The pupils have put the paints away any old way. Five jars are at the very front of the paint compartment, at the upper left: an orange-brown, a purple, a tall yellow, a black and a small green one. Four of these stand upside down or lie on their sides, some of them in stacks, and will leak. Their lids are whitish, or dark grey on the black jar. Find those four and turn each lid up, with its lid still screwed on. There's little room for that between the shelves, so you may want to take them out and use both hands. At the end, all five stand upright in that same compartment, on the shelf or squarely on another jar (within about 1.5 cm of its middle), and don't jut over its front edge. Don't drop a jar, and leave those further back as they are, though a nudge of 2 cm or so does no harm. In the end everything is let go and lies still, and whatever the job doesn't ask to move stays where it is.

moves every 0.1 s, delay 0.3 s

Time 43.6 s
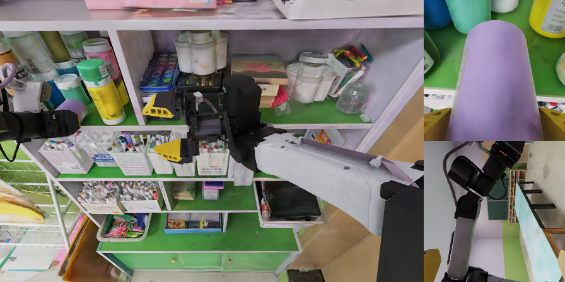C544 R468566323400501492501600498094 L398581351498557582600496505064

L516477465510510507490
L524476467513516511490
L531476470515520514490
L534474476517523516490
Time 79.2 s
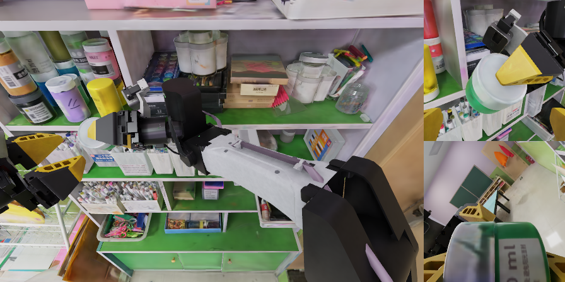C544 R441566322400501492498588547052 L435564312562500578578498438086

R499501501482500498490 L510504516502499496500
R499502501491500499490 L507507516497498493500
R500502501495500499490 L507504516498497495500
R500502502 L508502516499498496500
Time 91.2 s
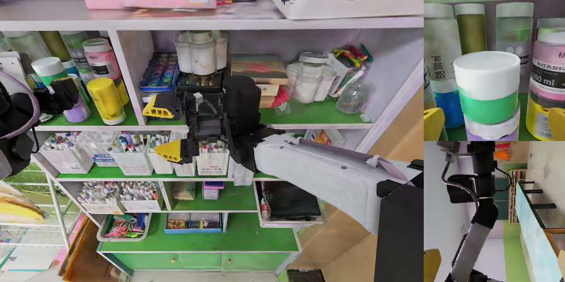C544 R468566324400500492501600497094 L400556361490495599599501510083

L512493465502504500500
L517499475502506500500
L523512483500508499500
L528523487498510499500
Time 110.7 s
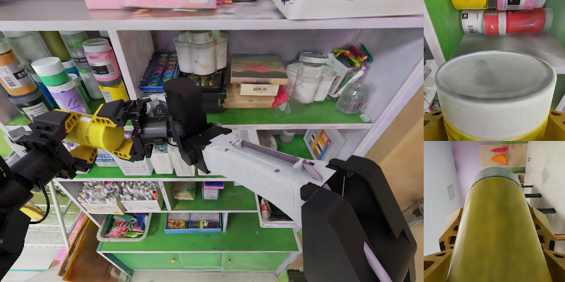C544 R442567324400502494502600498070 L433567329527501596499400501065

R501509503497500498500 L504495497502502502490
R501508504497501498500 L504496497502502502490
R516508507497502498500 L503496497502502502490
R531508508498502499500 L503496497501502501490
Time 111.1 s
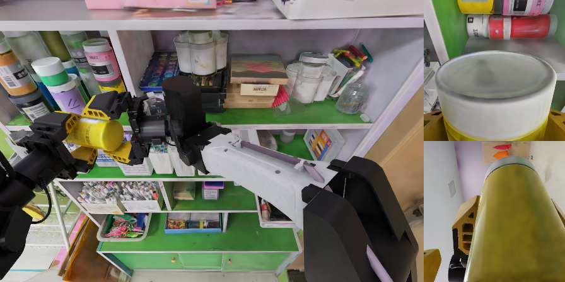C544 R441565322400500492500600500094 L432569330525503597498400503065

R533508506 L503496497
R541508509498502498500 L493496498502501503490
R545509511498502498500 L483497499502499504490
R549510511 L476498500502499505490
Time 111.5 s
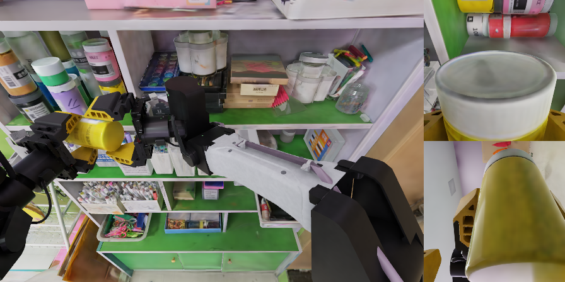C544 R444565321400500491500600499094 L432569330526502596498400503065

R549512510 L480498506503496511490
R546519507497501498500 L489496511504496516490
R530522505497500498500 L494492515506494521490
R516522504496500497500 L492488517507492524490
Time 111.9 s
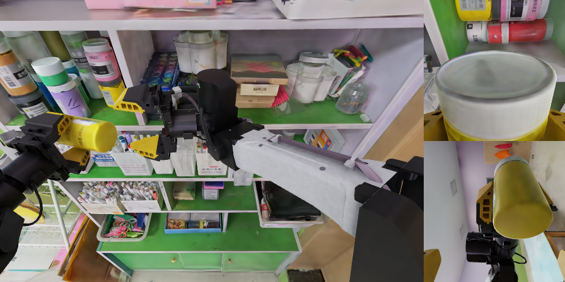C544 R460561323400499492499600500094 L427570329524503597503400502065

R506521503496500497500 L491485519507490525490
R504521503496501497500 L489481520507489526490
R504520505496502498500 L489479521508489527490
R504520505496502498500 L489479521507489527490
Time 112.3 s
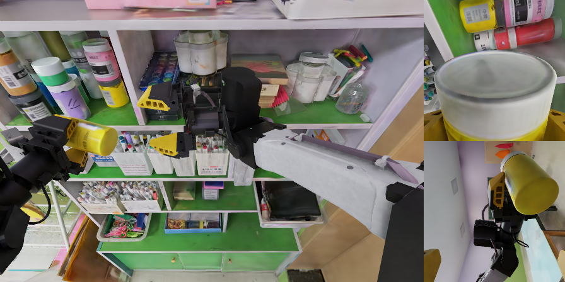C544 R467561323400499491499600500094 L426573332519505598522403501065

R503517506497502498500 L490481523506491525490
R503511506498502499500 L492480524506494522490
R501508505 L493480523506496518490
R500508504 L495480520506497515490
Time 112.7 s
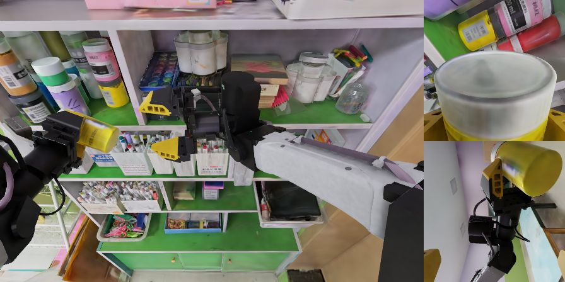C544 R467564323400500491500600499094 L425572337512506599543410500065

R499505503 L497479515506498511490
R499505502 L498479513506498509490
R499505502 L498478514506499508490
R499505502 L498479515506499508490
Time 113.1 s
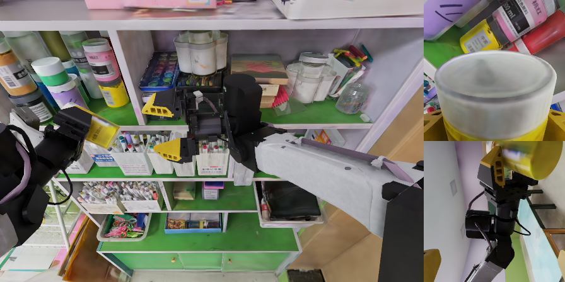C544 R468565323400500492500600498094 L424573342508506599557418501065

R499505502 L499479516505499508490
R499505502 L499480514505499508490
R499504502 L499479511506500529490
R499503501 L498481509507500550490
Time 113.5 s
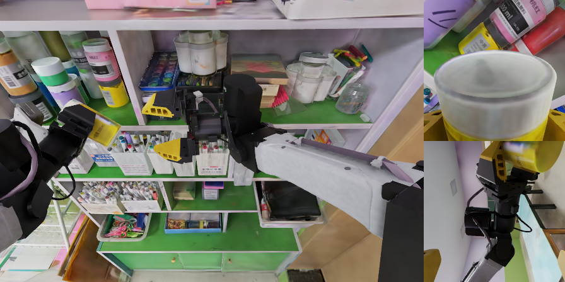C544 R468565323400500492500600498094 L423573344507506600563422500065

L498481508508500567490
L498481507508500576490
L499481507507500557490
L499481507506500536490
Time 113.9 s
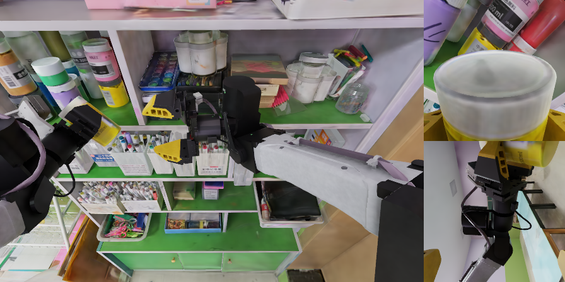C544 R468566323400500492501600498094 L424572346507506600582443497065

L499480507506500519490
L499480507505500510490
L499481507505500506490
L499480507505500504490
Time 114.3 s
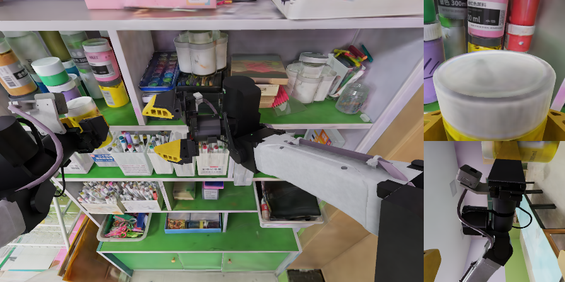C544 R468566324400500492501600498094 L423572346507506600599490493065

L499484505504500502490
L500490503
L500496502
hold
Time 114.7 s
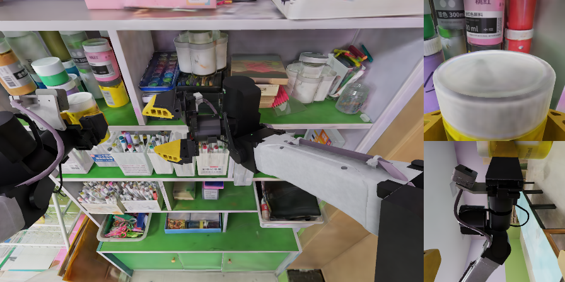C544 R468566324400500492501600497094 L423569347507504600600497493065

hold
hold
hold
hold
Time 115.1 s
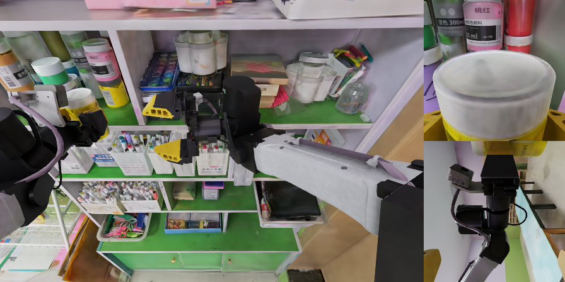C544 R468566324400500492501600497094 L423567348508503600600498492065

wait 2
L502500511502499500490
L504501522504499500490
L504504532
L501508535
L499505536
L499501536
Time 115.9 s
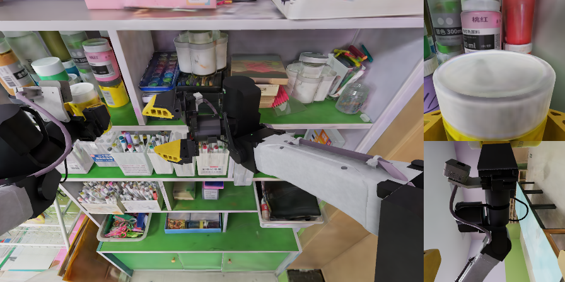C544 R468566324400500492501600497094 L425566353508498600600500492065

L500499533
L500501530
L500509518
L499515508
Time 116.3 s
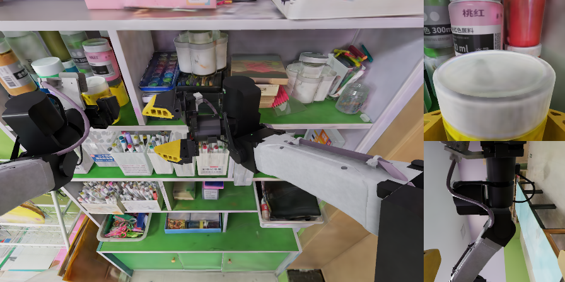C544 R468566324400500492501600497094 L425567365507498600600500493065

L499518502
L499519500
L500520498
L500523498496500499490
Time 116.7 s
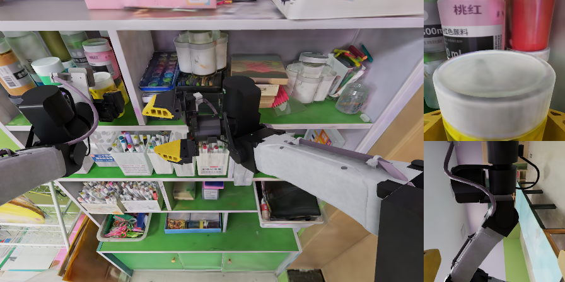C544 R468566324400500492501600497094 L426568372507497600600500493065

L500524497496500499490
L500525497495500498490
L500526497494500498525
L500526497494500498525
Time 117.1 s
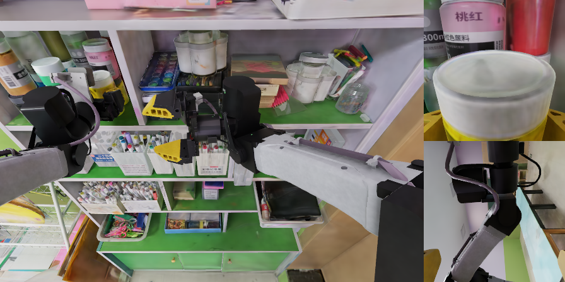C544 R468566324400500492501600497094 L425567372507494600600501493065

L500528497493500498516
L500531497491500498500
L500531497492500498500
L500524498494500498500
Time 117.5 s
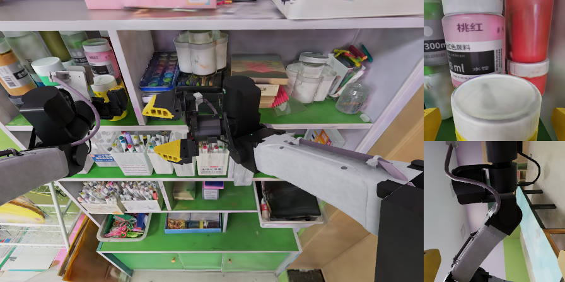C544 R468566324400500492501600497094 L425565372507491599600501493088

L500513489496500499500
L500505480
L499497466
L499483458
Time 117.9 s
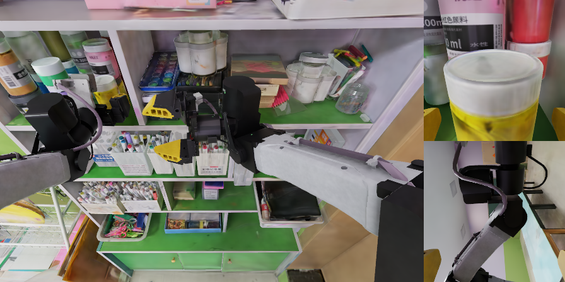C544 R468566324400500492501600497094 L426572371507496600600500493088

L498480465504501501500
L496484464503501501500
L496491461
L498492464
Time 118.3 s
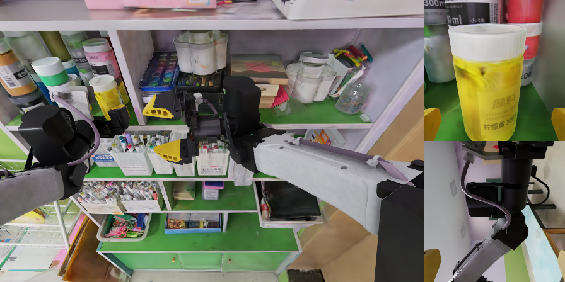C544 R468566324400500492501600497094 L426573360506499600600499494088

L499489464503502500500
L499491465
L499494467
L499493472
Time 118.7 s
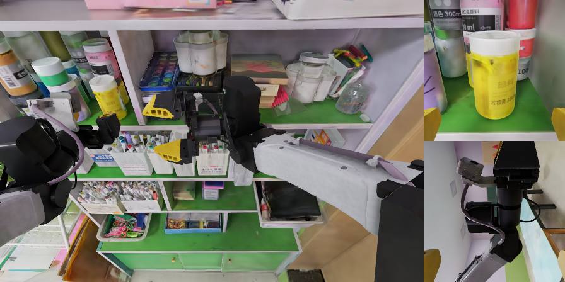C544 R468566324400500492501600497094 L425572350505499600600499495088

L500494479
L500496482500502501506
L501497484500502501506
L501496485
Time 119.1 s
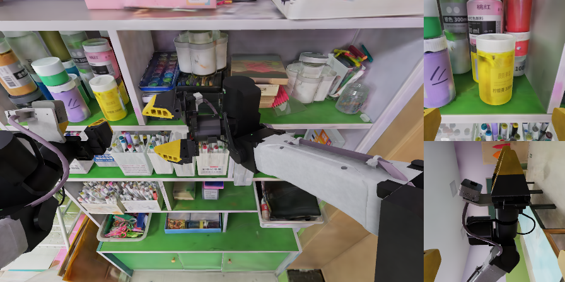C544 R468566324400500492501600497094 L424570341505498600600499495088

L500496487
L500497488
L500498488
L500497488
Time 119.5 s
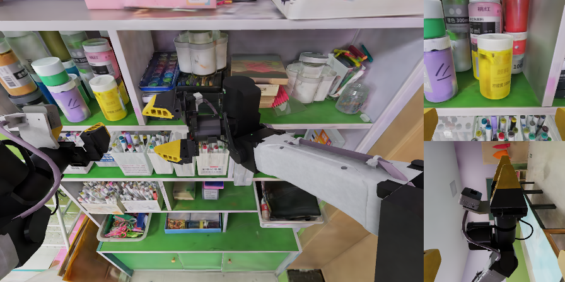C544 R468566324400500492501600497094 L424570336506498600600498494094

L500497490
L500498494
L500499496
L500499497
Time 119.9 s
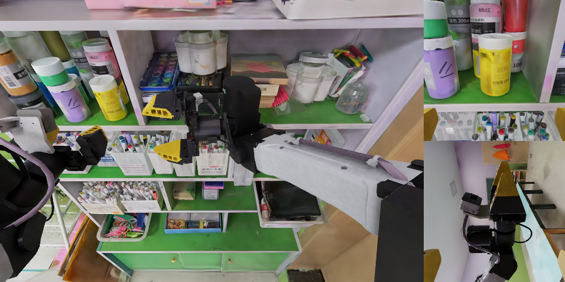C544 R468566324400500492501600497094 L424570333506498600600498494094

L499499497
L499499497
L500499497
L501499498
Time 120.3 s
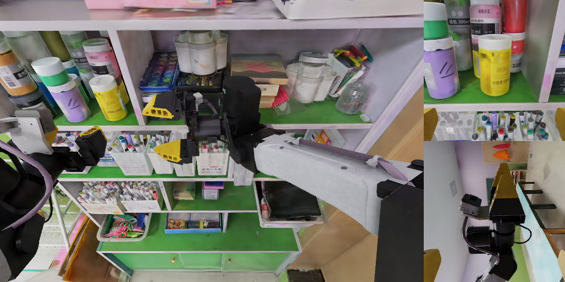C544 R468566324400500492501600497094 L424569333506498600600499494094

hold
hold
hold
hold
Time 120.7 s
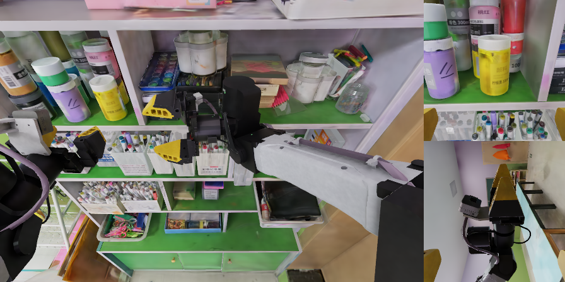C544 R468566324400500492501600497094 L424569332507497600600499493094

hold
hold
hold
hold
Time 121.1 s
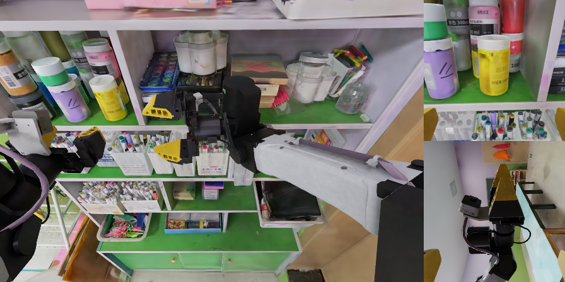C544 R468566324400500492501600497094 L424569332507497600600499493094

hold
hold
hold
hold
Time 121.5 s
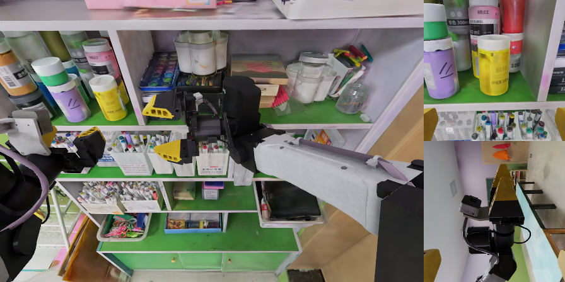C544 R468566324400500492501600497094 L424569332507497600600499493094

hold
hold
hold
hold
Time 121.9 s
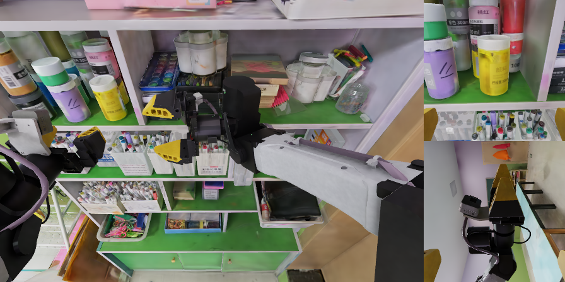C544 R468566324400500492501600497094 L424569332507497600600499493094

done
